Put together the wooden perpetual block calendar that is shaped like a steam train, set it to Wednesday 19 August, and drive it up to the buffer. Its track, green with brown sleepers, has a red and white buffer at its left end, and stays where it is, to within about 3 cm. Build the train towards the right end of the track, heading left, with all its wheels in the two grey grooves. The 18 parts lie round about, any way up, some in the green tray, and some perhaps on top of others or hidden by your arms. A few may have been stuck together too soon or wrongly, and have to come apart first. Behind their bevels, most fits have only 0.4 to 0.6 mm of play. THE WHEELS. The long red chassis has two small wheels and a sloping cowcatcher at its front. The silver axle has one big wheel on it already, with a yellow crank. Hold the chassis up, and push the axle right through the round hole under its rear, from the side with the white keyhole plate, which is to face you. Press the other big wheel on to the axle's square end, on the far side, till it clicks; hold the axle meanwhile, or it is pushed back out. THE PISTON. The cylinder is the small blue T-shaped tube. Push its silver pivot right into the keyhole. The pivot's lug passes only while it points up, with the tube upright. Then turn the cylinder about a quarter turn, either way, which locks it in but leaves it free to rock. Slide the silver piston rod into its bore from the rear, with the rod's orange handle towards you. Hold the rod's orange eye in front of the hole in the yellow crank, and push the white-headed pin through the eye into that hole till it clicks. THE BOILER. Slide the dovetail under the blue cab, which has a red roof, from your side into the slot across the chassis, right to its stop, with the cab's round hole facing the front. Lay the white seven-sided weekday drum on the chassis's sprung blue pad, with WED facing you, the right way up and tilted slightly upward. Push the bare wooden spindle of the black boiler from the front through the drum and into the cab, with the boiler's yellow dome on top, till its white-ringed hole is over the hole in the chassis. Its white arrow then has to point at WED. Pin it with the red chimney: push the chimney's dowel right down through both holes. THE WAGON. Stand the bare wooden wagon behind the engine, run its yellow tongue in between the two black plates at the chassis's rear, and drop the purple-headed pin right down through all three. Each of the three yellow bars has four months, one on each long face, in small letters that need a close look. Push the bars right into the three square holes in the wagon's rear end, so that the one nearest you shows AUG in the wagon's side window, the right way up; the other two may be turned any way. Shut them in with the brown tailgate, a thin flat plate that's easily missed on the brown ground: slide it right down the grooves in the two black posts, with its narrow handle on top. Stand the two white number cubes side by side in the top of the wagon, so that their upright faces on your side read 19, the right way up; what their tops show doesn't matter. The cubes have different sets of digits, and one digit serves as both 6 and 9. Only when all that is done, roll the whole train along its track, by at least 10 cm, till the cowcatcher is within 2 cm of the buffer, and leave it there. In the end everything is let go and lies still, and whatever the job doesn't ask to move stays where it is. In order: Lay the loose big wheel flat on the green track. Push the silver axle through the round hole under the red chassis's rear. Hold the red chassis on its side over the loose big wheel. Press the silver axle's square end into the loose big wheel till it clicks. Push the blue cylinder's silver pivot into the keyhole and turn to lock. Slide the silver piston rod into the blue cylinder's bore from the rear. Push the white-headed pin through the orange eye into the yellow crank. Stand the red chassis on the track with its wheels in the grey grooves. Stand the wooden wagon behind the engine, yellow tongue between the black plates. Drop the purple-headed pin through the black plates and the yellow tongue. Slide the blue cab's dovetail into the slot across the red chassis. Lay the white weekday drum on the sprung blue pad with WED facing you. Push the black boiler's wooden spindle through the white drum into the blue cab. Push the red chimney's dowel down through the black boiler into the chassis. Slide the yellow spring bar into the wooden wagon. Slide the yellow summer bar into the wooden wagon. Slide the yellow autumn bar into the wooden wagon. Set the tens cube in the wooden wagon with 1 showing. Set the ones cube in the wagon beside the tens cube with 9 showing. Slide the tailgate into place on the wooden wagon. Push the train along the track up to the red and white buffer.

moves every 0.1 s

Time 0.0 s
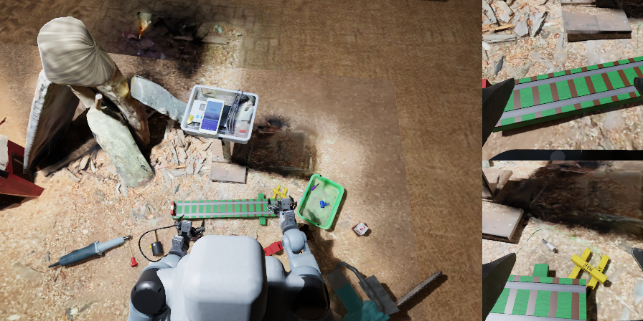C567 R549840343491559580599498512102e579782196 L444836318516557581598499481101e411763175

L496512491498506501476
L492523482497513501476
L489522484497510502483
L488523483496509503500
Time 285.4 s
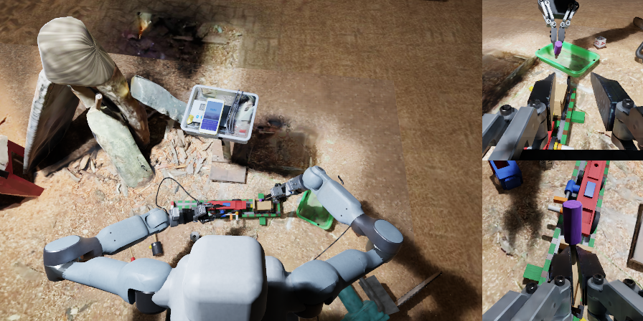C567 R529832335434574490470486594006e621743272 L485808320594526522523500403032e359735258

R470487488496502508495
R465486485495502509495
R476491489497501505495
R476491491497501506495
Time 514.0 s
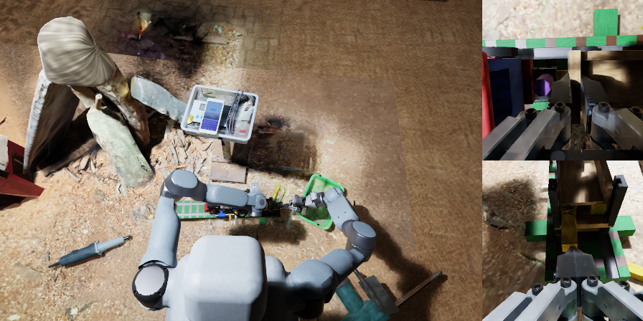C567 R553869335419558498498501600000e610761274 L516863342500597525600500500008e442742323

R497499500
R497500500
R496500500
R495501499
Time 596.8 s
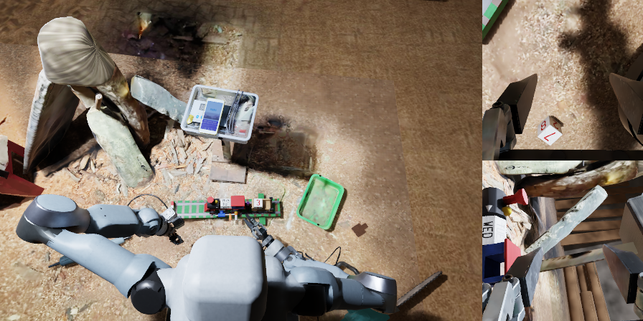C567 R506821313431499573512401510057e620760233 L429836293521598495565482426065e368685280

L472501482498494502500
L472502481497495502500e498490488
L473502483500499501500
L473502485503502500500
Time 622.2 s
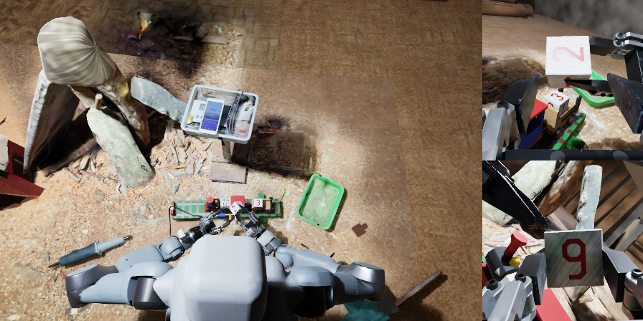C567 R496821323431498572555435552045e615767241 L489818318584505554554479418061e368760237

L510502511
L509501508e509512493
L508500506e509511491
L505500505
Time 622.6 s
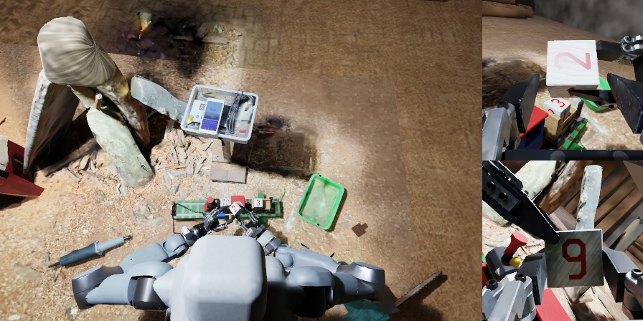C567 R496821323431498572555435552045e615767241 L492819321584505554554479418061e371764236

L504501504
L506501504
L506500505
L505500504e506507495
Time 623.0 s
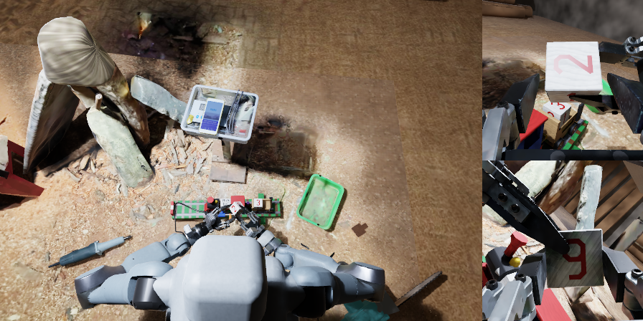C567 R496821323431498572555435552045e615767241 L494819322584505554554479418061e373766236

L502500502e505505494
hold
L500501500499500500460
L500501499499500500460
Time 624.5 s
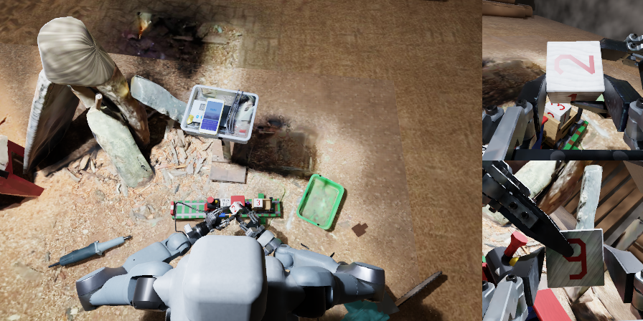C567 R496821323431498572555435552055e615767241 L495819323584505554554478418045e374767235

hold
hold
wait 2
R505500495
R509500491
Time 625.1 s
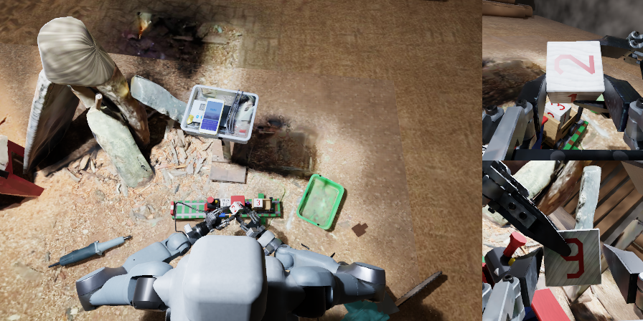C567 R498820322431498572556435551057e616766241 L495819323584505554554478418045e374767235

R507501491
R505501491
R505501492
R506502492
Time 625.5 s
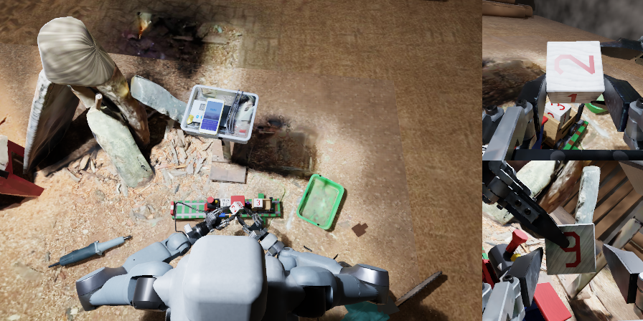C567 R500820319431498573556435551057e617764239 L495819323584505554554478418045e374767235

R505502492
R505502492
R505502492
R504501493
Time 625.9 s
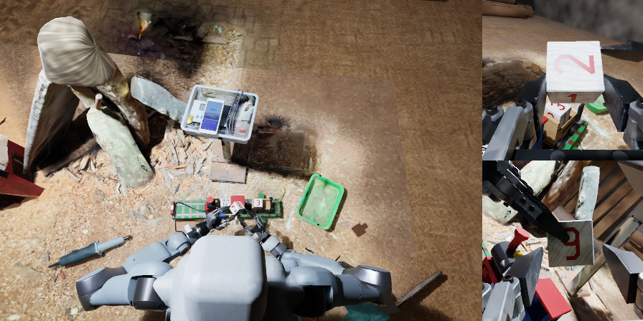C567 R502820317431498573556434551057e618763238 L495819323584505554554478418045e374767235

R502501496
R500501497
R500501498
R500501498
R500501498
R500501498
hold
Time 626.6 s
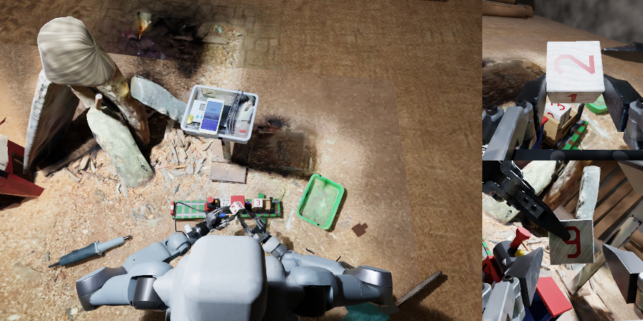C567 R503821316431498572556435551057e619762238 L495819323584505554554478418045e373767235

hold
hold
R508500493 L511491505500505506490
R517500487 L521482509500509511490
R514502489 L518477510502507507490
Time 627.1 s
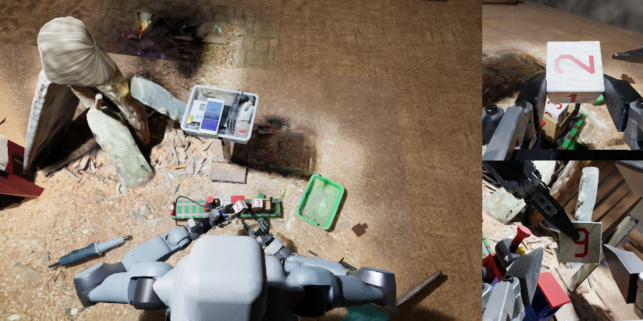C567 R507821313431498572555435551057e621759237 L499816324587513548549482415045e372766239

R520502494 L517486509501507507490
R530500496 L519498508500509510490
R531503497 L519493510501508508490
R530502497 L520499509501508508490
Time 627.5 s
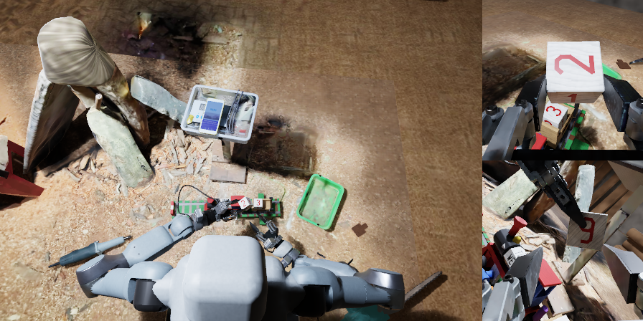C567 R517820311431498572556435552057e624753236 L506815328589524538542488410045e373767246

R533501497 L522506508500509510490
R531503498 L519506510500508509490
R516503499 L520510511501509510490
R504501499 L524517512500511513490
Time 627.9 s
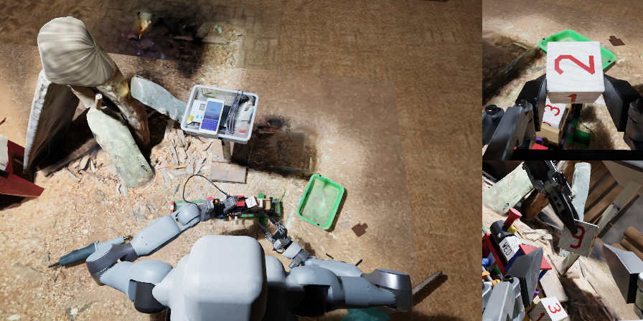C567 R526820310431498572556435551057e627748235 L515819330589538526531493405045e379771256

L527520514500512514490
L527521516501511514490
L516514511500507509490
L515516509500506508490
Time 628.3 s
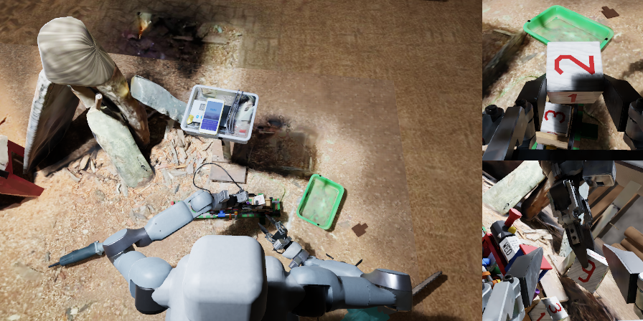C567 R526820310431498572556435552057e627748235 L525826335584552515519497402045e389775271

L516527510500508510490e527507529
L519524509500508509490
L513526510499506509490
L511527508499506508490
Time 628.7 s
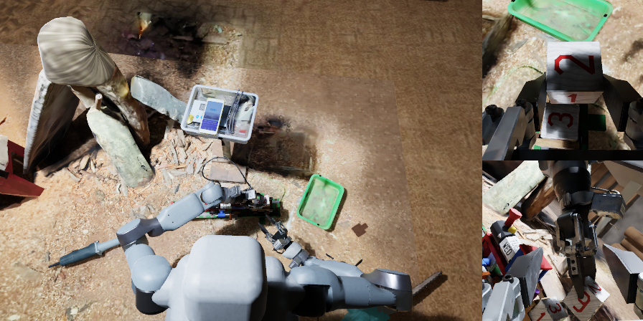C567 R526820310431498572556435552057e627748235 L532836337578562506508499400045e398777281

L510524507500505506490
L506520506500503505490
L505517504500502504490
L505515503500502503490
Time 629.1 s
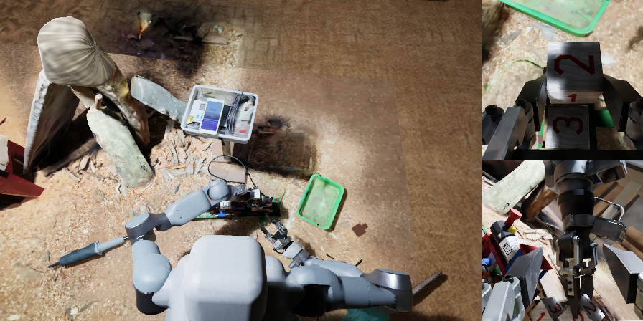C567 R526820310431498572556435552057e627748235 L535843339575567503504499400045e405777286

L504513503500502503490
L503510503500502503490
L501505502
L501505502
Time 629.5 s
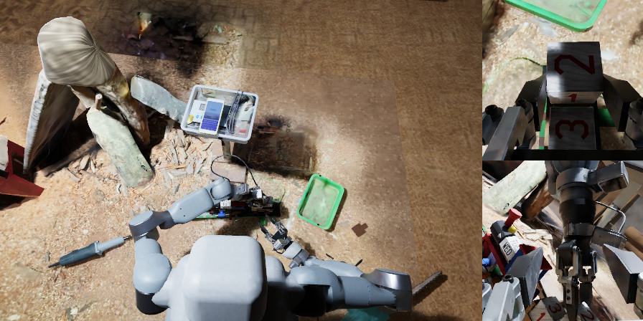C567 R526820310431498572556435552057e627748235 L536846339573568501502499400045e408778288

L502508502500501502490
L503508501
L503507502500501502490
L501506501
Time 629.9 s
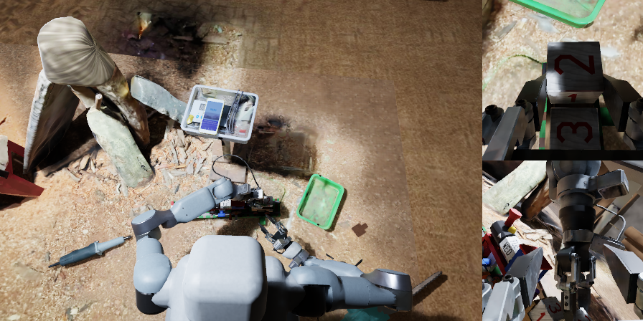C567 R526820310431498572556435552057e627748235 L537848340572570500501499400045e409778289

L500503501
Le500497505
hold
L499501502
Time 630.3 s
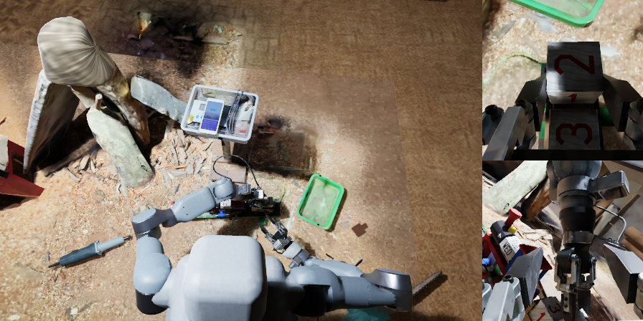C567 R526820310431498572556435552057e627748235 L538849339571570500501499400045e410777290

L499501502
hold
hold
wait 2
L500502500499501499490
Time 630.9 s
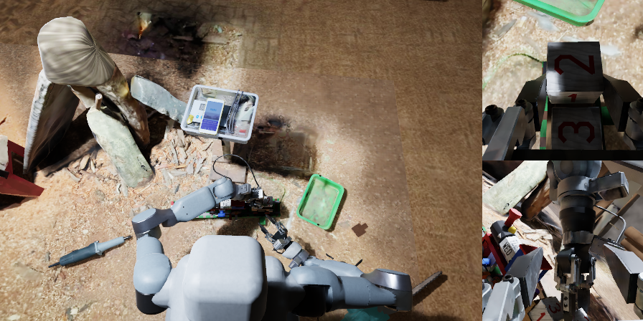C567 R526820310431498572556435552057e627748235 L537849340571570500501499400045e410777290

L500503500
L499505500498500500490
L500505499
L499503499499500499490
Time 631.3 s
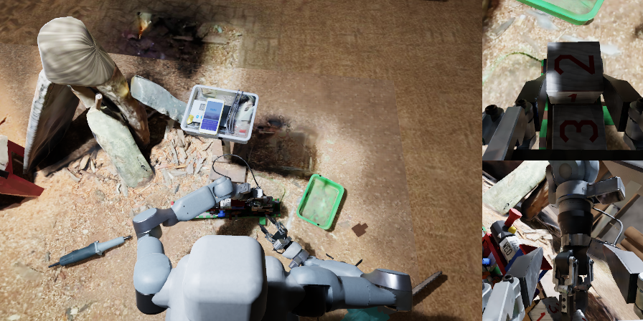C567 R526820310431498572556435552057e627748235 L537851340572569499501498400045e410777291

L498502498
L497502498
L497502498
L497502498
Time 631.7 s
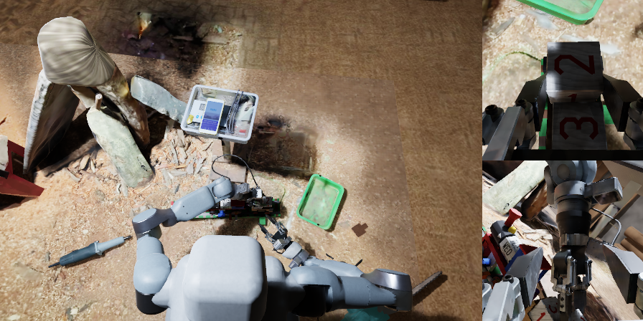C567 R526820310431498572556435552057e627748235 L536851340572569499500498400045e410777290

L498502498
L499502498
L499501497
L499502497
L499501497
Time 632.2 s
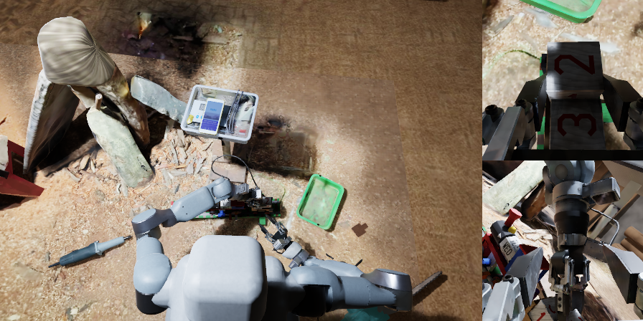C567 R526820310431498572556435552057e627748235 L536852340572569498501497400045e410777290

L500501497
L500502497
L500503497
L500504498
L500505498
L500505498
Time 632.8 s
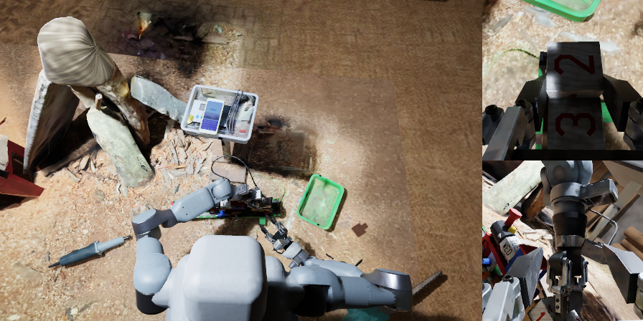C567 R526820310431498572556435552057e627748235 L536853340572569499501497400045e410777290

L500505498
L500505499
L500504499
L499504500
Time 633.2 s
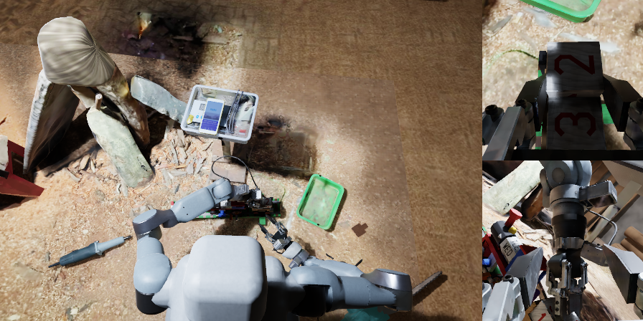C567 R526820310431498572556435552057e627748235 L536853339573568498500497400045e410778290

L498505500
L498506501
L498505501
L499503500
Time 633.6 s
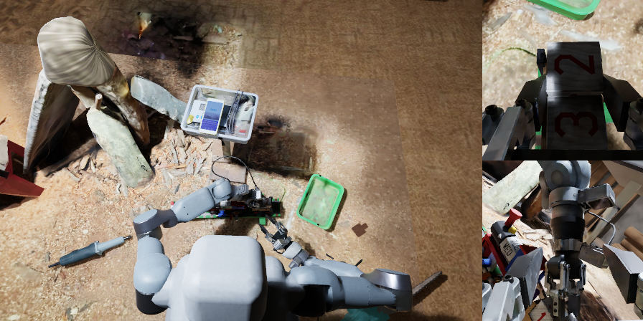C567 R526820310431498572556435552057e627748235 L536855340573569498500497400045e411778290

L499503499
L499504499
L499504499
L499504499
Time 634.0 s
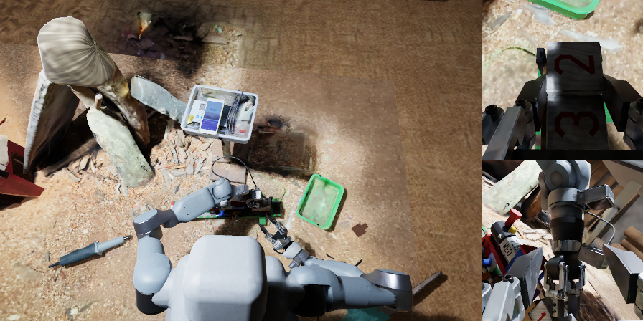C567 R526820310431498572556435552057e627748235 L536855340573569498500497400045e411778290

L500504499
L499504499
L499504499
L499505499
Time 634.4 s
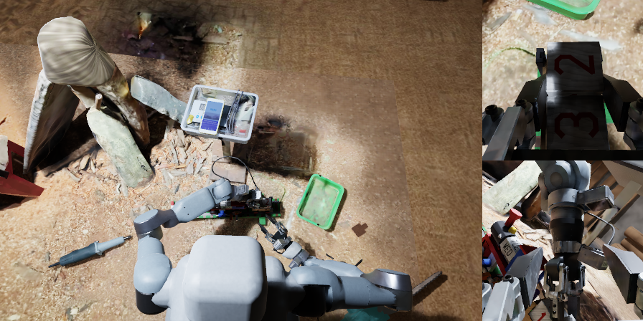C567 R526820310431498572556435552057e627748235 L536855340573569498500497400045e411778290

L499505499
L498506499
L497506499
L497506499
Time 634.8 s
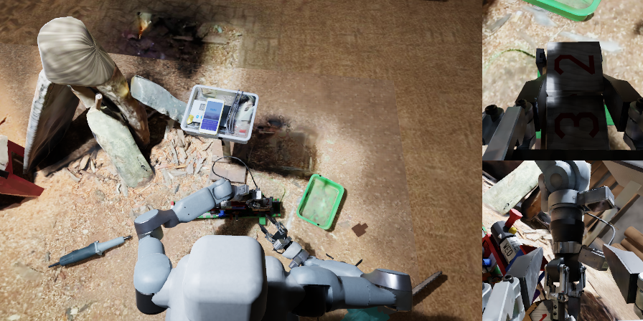C567 R526820310431498572556435552057e627748235 L537855340573568498500497400045e411778290

L497505498
L497505498
L497505499
L496505499
L496505498
L497505498
L497504499
L497503499
L498501499499499502490
L498500499
L499499499
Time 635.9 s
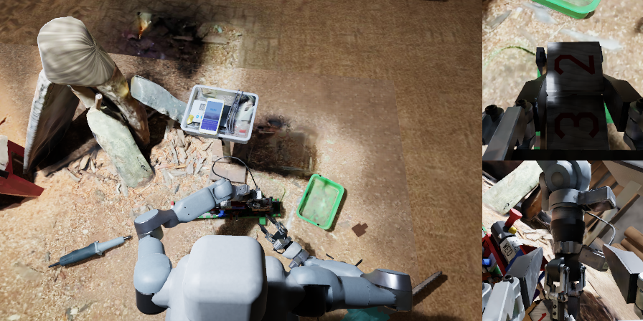C567 R526820310431498572556435552057e627748235 L536856340572569498501497400045e411778290

L500498498500499501490
L500497499
L501497499
L500499500
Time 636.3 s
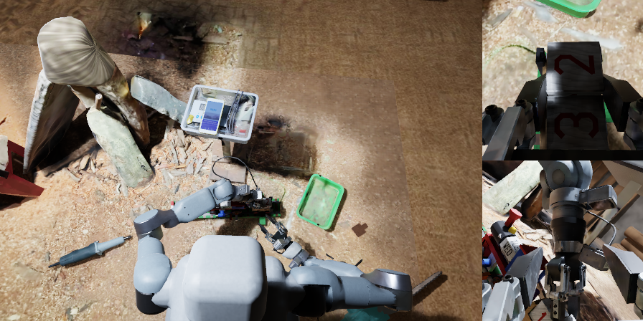C567 R526820310431498572556435552057e627748235 L536855340571570499502497400045e411778290

L500500501
hold
L500501501
hold
L501501501
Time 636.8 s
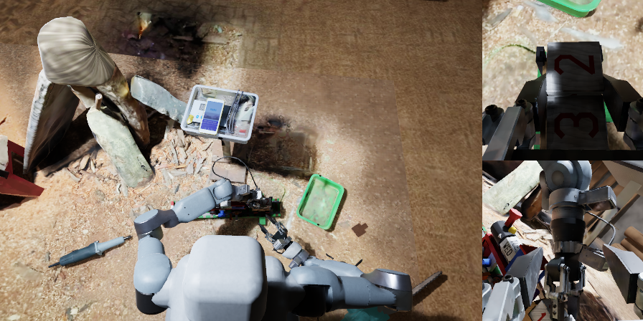C567 R526820310431498572556435552057e627748235 L536856340571570499502497400045e411778290

L501501501
L500502501
L499503501
L499503500
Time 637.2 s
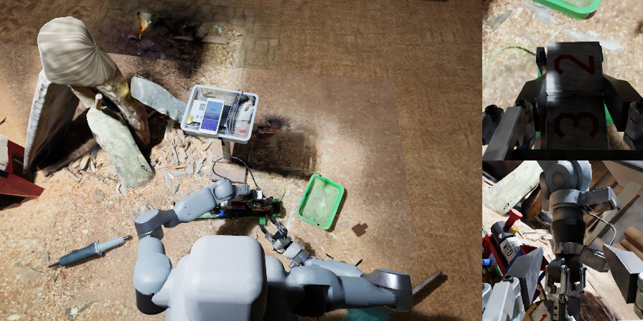C567 R526820310431498572556435552057e627748235 L537856340572570499502497400045e412778290

L498504500
L498504500
L498505500
L497505500
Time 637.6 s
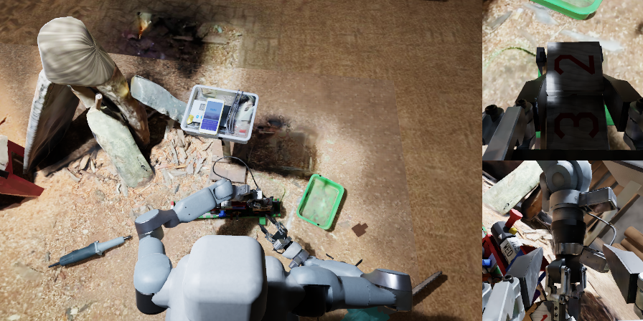C567 R526820310431498572556435552057e627748235 L537856340572569499501497400045e412778290

L497506499
L497506499
L497506499
L496506499
L496506499
L496506499
L496506500
L496506499
L497505499
L497505500
L497503499
L497502499
L497501499
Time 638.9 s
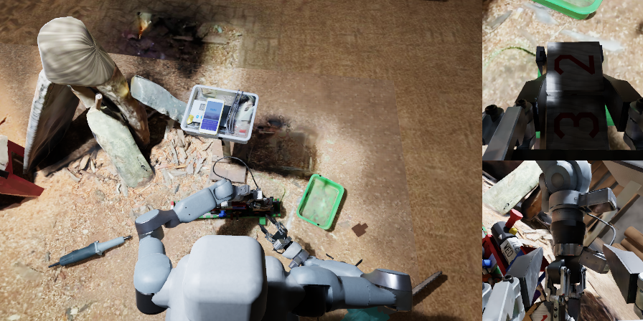C567 R526820310431498572556435552057e627748235 L537856340572569499502497400045e412779290

L498499499
L499498499
L500496499
L501496499
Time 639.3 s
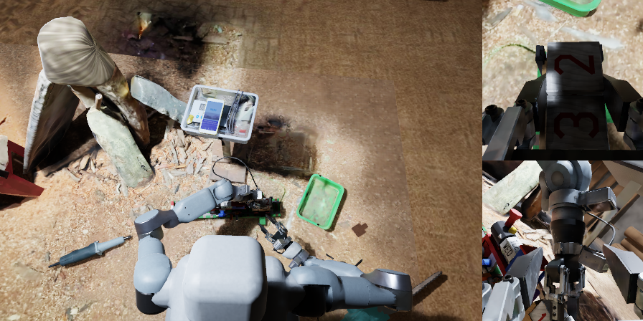C567 R526820310431498572556435552057e627748235 L536856340571570499502497400045e412778289

L502495500
L502496501
L502497501
L502498502
L502498502
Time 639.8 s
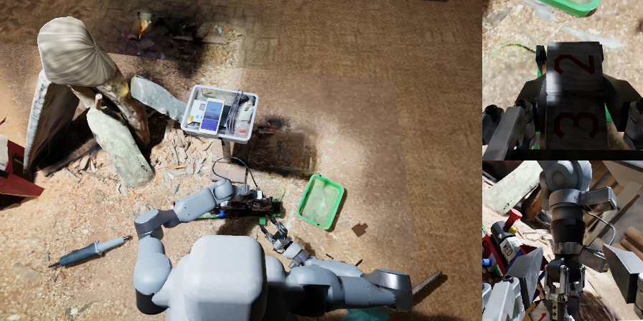C567 R526820310431498572556435552057e627748235 L536856340571570499502496400045e412778290

L502499502
L501499502
L501500502
L500500501
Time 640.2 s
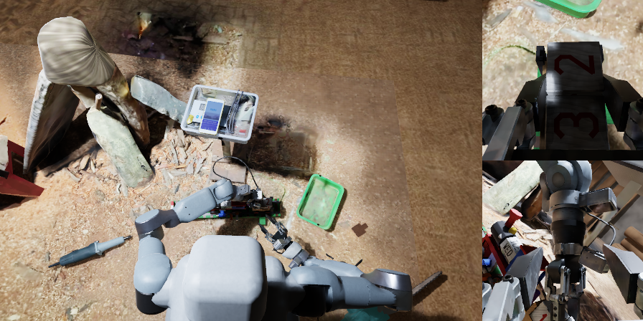C567 R526820310431498572556435552057e627748235 L537856340571570499502496400045e412778290

L500501501
L499501501
L499502501
L499503501
L499503500
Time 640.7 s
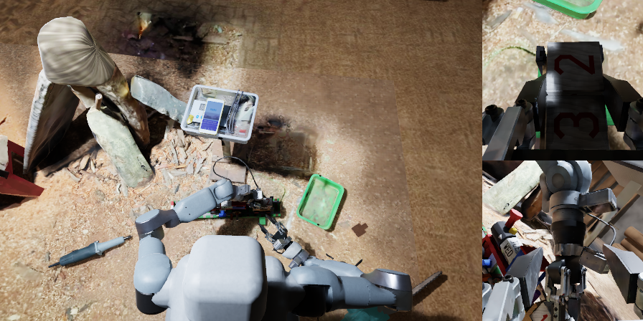C567 R526820310431498572556435552057e627748235 L537856340572570499502497400045e412779290

L499504500
L498504500
L498504500
L498504500
L498504500
L498504500
L498504500
L498504500
L498503500
L498503500
L498503500
L498503500500499501514
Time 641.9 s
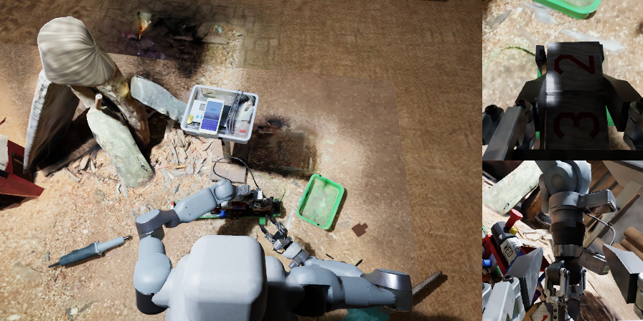C567 R526820310431498572556435552057e627748235 L538856340572569499502497400045e413779290

L498503500500499501508
L498502500500499501506
hold
L501499498
